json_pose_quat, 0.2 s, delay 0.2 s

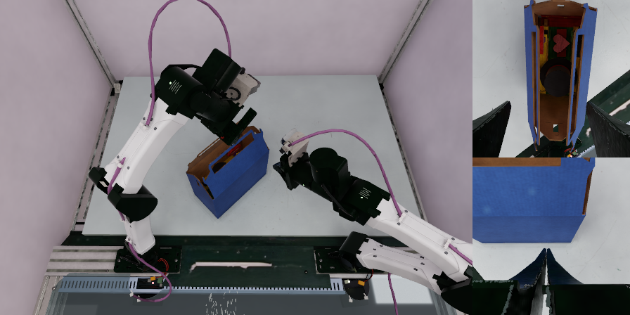R 210 -79 231, 66 65 -37, 70 -71 0, 0. L 274 59 318, 39 -33 -86, -71 -71 -5, 81. Camera -163 11 941, 49 3 -87, 0 -100 -3
{"right": {"position": [0.210, -0.079, 0.231], "rotation": [0.214, -0.767, -0.313, -0.518], "gripper": 0.000}, "left": {"position": [0.274, 0.059, 0.318], "rotation": [0.079, 0.889, -0.374, 0.252], "gripper": 0.081}}

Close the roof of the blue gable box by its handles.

{"right": {"position": [0.211, -0.079, 0.233], "rotation": [0.213, -0.767, -0.310, -0.520]}, "left": {"position": [0.265, 0.057, 0.310], "rotation": [0.092, 0.896, -0.375, 0.218], "gripper": 0.082}}
